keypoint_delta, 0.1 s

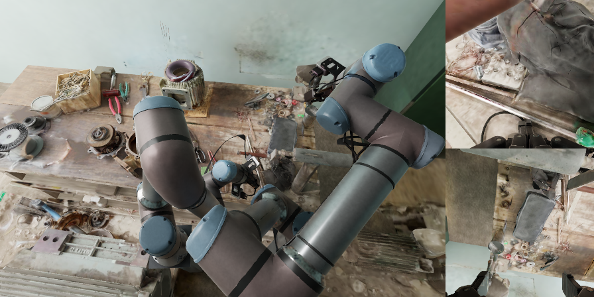R 319 585 537, 1 87 48, -100 2 -3, 87. L 129 993 443, 46 84 28, 52 0 -85, 2. Camera 1009, -2 85 52, 100 2 0

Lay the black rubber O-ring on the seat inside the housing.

L502498500498499505502499497
